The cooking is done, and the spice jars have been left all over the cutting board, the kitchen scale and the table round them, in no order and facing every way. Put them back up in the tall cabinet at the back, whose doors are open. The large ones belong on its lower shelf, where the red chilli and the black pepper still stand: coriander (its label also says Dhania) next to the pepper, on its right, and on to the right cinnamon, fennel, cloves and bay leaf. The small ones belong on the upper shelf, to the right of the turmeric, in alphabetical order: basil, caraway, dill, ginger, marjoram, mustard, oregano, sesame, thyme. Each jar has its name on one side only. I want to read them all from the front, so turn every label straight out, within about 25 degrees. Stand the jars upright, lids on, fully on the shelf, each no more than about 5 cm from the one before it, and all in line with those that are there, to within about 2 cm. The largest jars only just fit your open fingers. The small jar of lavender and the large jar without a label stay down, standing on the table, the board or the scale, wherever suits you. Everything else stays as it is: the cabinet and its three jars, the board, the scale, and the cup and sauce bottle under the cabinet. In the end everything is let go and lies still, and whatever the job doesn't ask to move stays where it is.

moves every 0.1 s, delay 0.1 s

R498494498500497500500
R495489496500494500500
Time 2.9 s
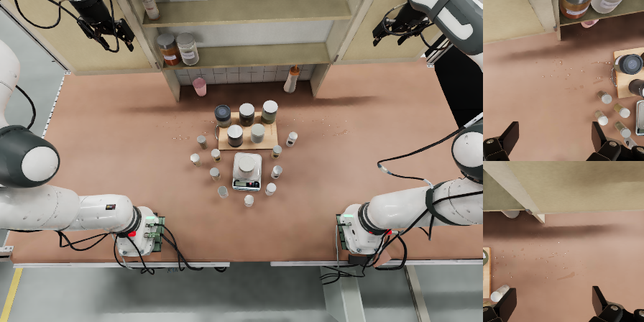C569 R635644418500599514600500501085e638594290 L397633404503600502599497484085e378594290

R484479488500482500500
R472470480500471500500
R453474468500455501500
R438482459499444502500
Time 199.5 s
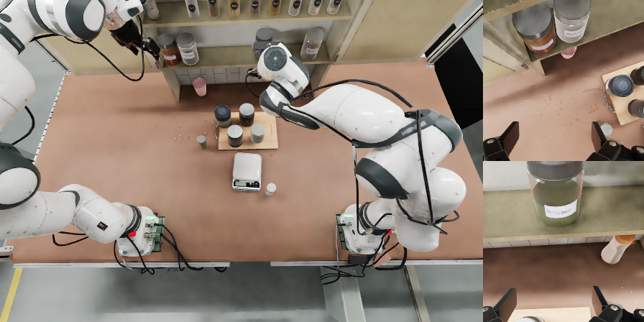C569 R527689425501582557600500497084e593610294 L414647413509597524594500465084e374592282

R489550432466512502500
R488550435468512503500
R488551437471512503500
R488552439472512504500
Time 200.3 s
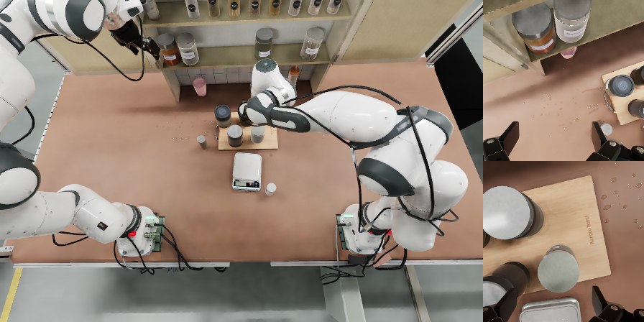C569 R521722382500600502598500479084e593611296 L414647413509597524594500465084e374592282

R497517491499505500500
R497507498500504500500
R496502502501504500500
R496500503501504500500
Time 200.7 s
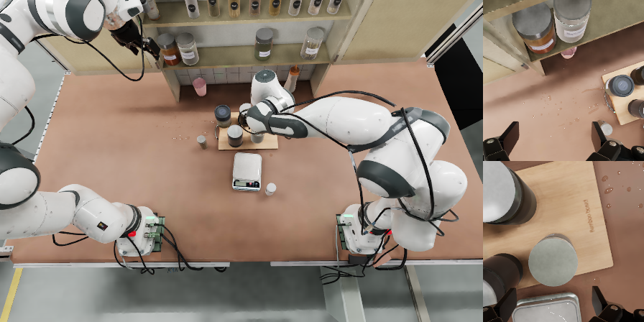C569 R521728378500600500598500478084e592611295 L414647413509597524594500465084e374592282

R496500503501504500500
R496500503500504500500
R497500503500503500500
R498500503
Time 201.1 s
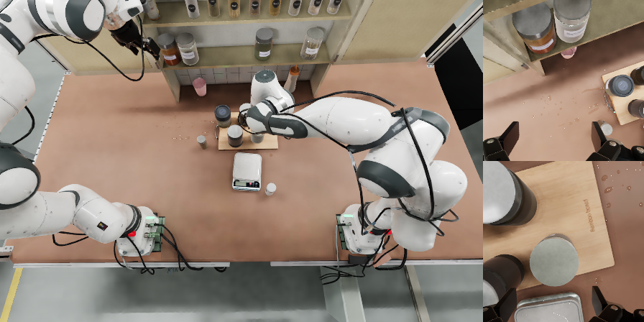C569 R521728378500600500597500476084e592611295 L414647413509597524594500465084e374592282

R498500504
R499500504
R499499504
R499499504
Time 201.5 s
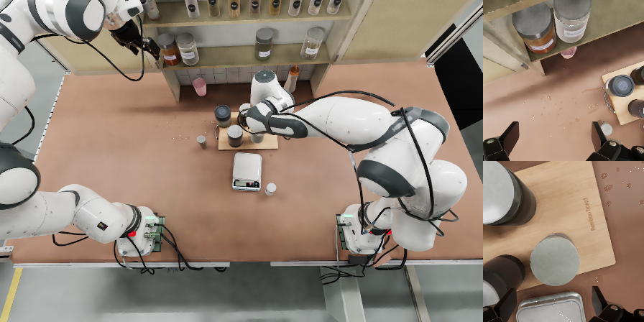C569 R521728378500600500597500474084e592611296 L414647413509597524594500465084e374592282

R499500502
hold
hold
R501502500
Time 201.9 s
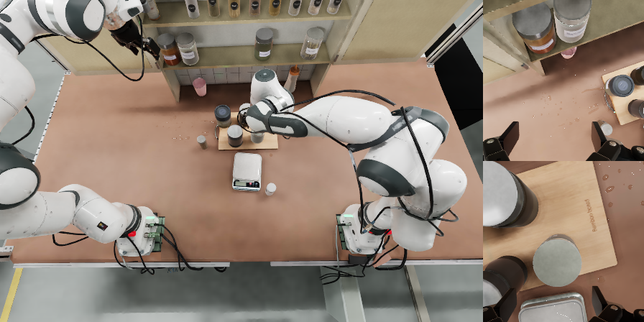C569 R520727378499600500597501474084e592611296 L414647413509597524594500465084e374592282

R502501501
R502500500
R502499500
R502498500
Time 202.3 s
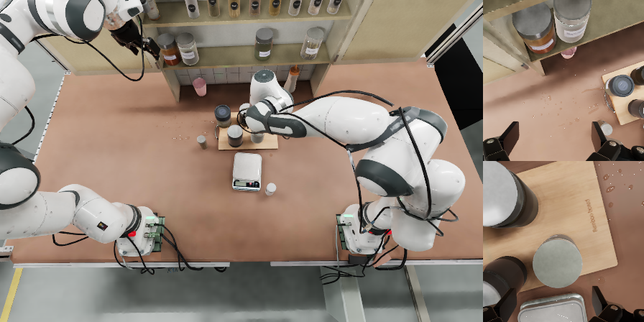C569 R520728378500600500597500474084e592612296 L414647413509597524594500465084e374592282

R502498500
R502499501
R502499501
hold
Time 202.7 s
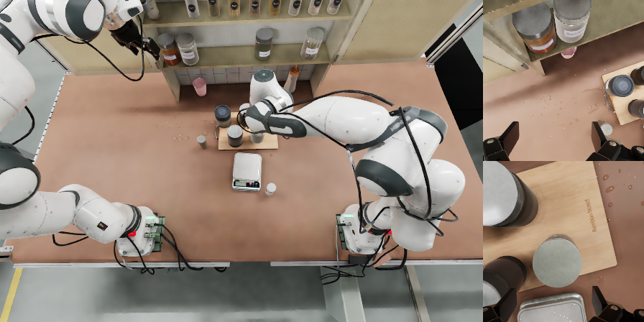C569 R520728378500600500597500475084e592612296 L414647413509597524594500465084e374592282

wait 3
R501508501
R501517503
R501531503
R498543502
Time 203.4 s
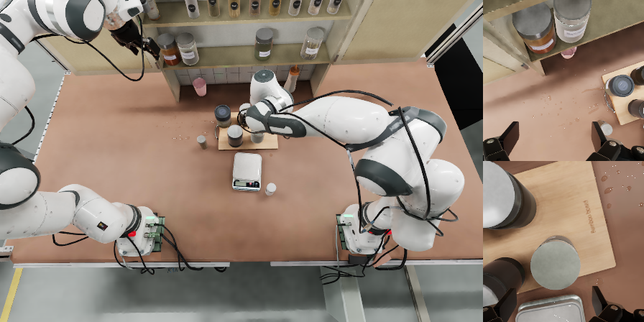C569 R521729379501600500597499474084e591612297 L414647413509597524594500465084e374592282

R496545505
R495543508
R495531513500500503500
R494520518499500504500
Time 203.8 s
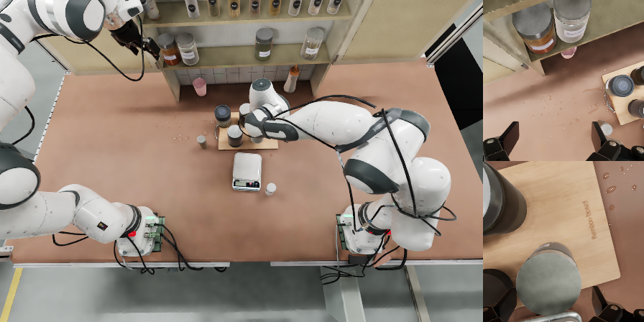C569 R523741380504600501597496474084e587617299 L414647413509597524594500465084e374592282

R492510517499499505500
R491505515499499505500
R491503508499499505500
R490503503498499504500
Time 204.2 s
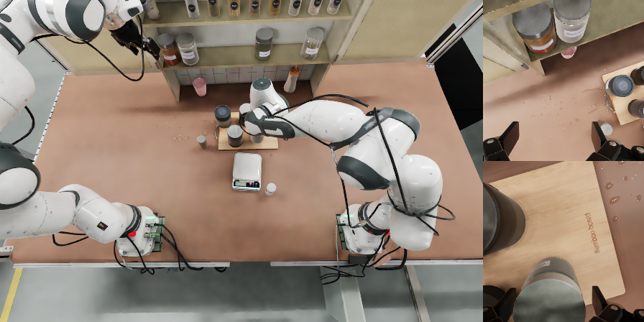C569 R524744386504600502596496474084e585620302 L414647413509597524594500465084e374592282

R490504499498499504463
R491505497498499504463
R492505497498499504463
R493505497498499504477
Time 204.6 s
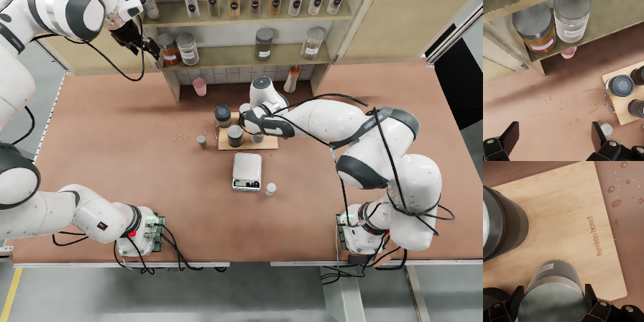C569 R523743387503600502597497474070e585620302 L414647413509597524594500465084e374592282

R497497495498499503477
R500488493499500503478
R502475493499498502490
R503461493499496502490
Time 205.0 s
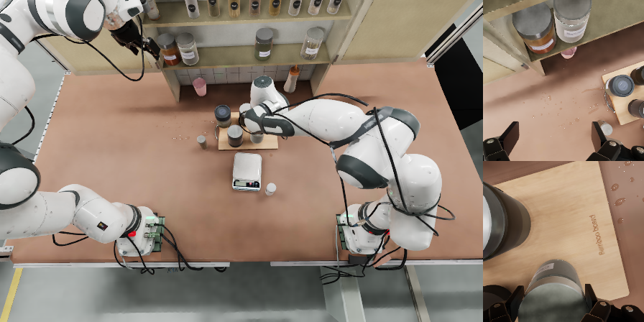C569 R522743387502600501597499475070e586620303 L414647413509597524594500465084e374592282

R514456497499485501490
R526455502500474501490
R548465516500460500490
R567477525501451499490
